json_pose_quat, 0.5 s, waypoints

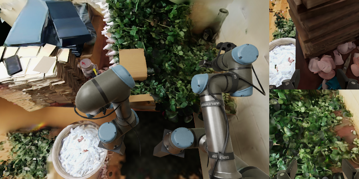R 360 -349 437, 48 -7 -87, -19 -98 -2, 87. L 291 446 56, 3 59 -80, 100 -8 -3, 75. Camera -169 49 1098, 48 3 -88, 7 -100 0
{"right": {"position": [0.360, -0.349, 0.437], "rotation": [0.014, 0.963, -0.093, 0.252], "gripper": 0.087}, "left": {"position": [0.291, 0.446, 0.056], "rotation": [0.221, -0.701, -0.640, -0.222], "gripper": 0.075}}

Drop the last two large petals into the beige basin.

{"left": {"position": [0.304, 0.442, 0.051], "rotation": [0.223, -0.696, -0.640, -0.239]}}
